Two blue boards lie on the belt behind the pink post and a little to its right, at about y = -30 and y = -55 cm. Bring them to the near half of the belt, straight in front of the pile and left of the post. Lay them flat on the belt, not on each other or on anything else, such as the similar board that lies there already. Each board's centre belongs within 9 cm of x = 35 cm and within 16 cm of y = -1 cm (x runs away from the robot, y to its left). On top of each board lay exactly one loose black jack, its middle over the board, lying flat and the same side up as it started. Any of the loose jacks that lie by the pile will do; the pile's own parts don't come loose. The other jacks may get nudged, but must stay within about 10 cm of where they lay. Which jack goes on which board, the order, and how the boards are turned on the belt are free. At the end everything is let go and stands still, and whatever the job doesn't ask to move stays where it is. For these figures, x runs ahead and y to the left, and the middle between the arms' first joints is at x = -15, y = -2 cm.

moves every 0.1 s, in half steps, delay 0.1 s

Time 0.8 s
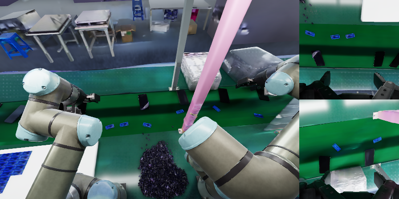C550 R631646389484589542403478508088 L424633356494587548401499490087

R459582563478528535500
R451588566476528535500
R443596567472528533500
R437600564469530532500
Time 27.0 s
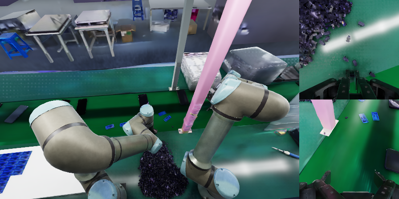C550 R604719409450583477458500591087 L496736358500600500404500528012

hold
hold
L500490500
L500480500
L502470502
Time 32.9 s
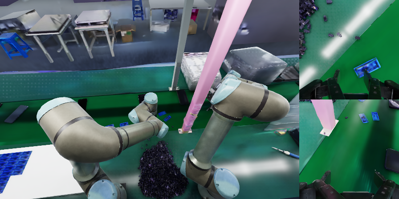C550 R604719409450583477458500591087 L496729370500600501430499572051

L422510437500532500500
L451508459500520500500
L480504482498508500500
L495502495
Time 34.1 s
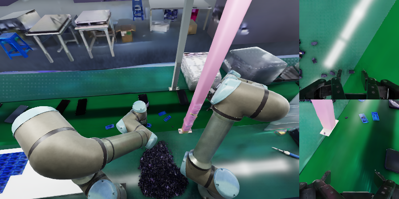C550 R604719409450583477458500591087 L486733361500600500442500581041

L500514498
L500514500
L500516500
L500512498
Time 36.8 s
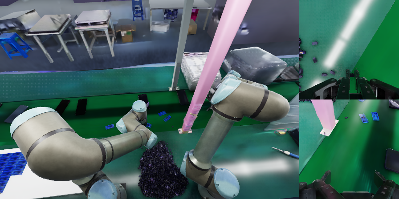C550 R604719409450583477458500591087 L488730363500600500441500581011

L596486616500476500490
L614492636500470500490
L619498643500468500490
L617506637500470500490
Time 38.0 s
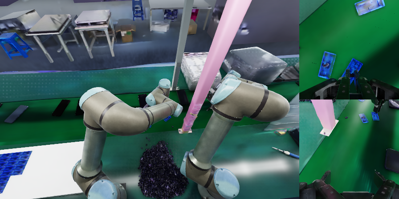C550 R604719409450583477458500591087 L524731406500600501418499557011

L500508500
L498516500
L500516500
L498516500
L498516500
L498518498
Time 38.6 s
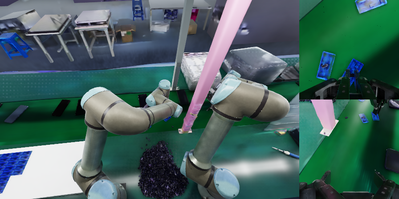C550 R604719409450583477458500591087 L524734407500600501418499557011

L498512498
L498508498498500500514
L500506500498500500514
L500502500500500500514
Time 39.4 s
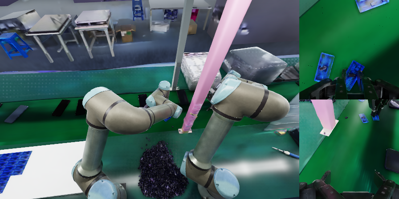C550 R604719409450583477458500591087 L524734406499600500418499557025

L500466500502500498540
L500478500500500500540
L500490500500500500540
L502496502500500500539
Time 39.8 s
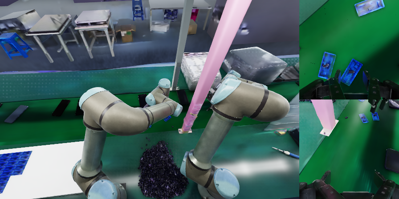C550 R604719409450583477458500591087 L524730406500600500418500557060

L500498500500500500527
L500498498500500500515
L500500500
hold
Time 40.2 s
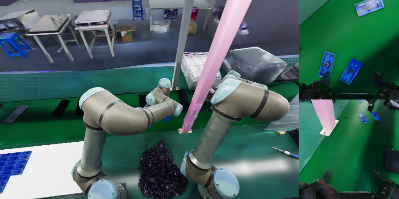C550 R604719409450583477458500591087 L524730406500600500418500557087

hold
hold
L483484494
L445448474
L397410450
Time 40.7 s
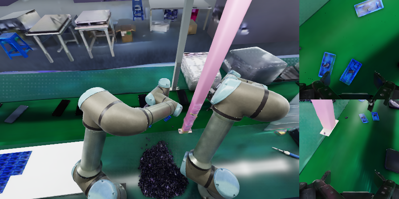C550 R604719409450583477458500591087 L520727405500600500418500557087

L371392430
L375406426
L411438444
L457472473
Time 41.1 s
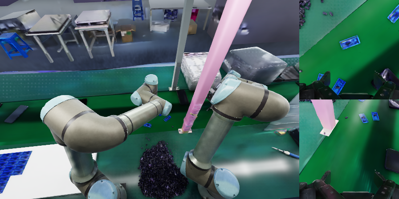C550 R604719409450583477458500591087 L499710392500600500418500557087

L489494493
hold
hold
hold
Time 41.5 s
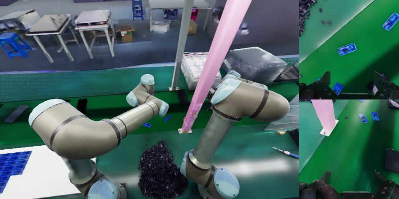C550 R604719409450583477458500591087 L497709391500600500418500557087

hold
hold
hold
hold
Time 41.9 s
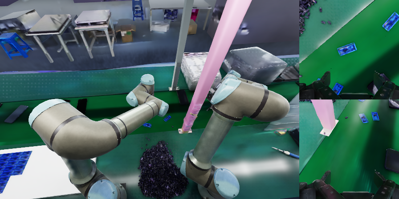C550 R604719409450583477458500591087 L497709391500600500418500557087

hold
hold
hold
hold
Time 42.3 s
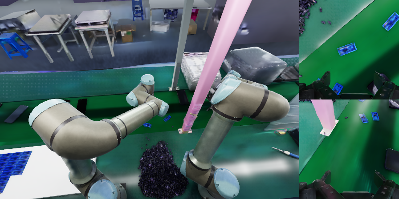C550 R604719409450583477458500591087 L497709391500600500418500557087

hold
hold
hold
hold
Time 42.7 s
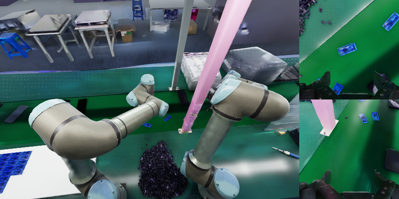C550 R604719409450583477458500591087 L497709391500600500418500557087

done
